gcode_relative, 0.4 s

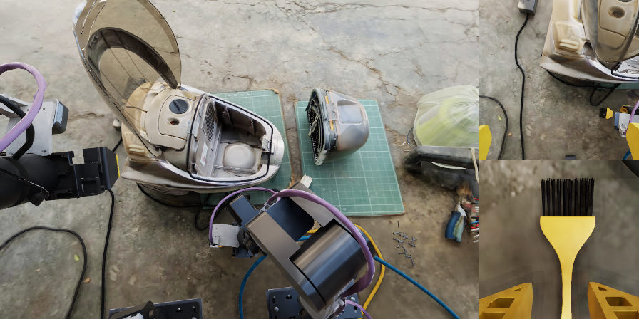R 165 -20 23, 0 34 -94, 99 -11 -4, 36. L 272 221 428, 44 -2 -90, -2 -100 2, 93. Camera 104 -21 823, 36 -4 -93, -11 -99 0

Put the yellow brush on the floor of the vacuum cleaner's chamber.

T1 G91 G1 X0.2 Y0.9 Z-8.9 A0.0 B0.1 C0.1 S35.5
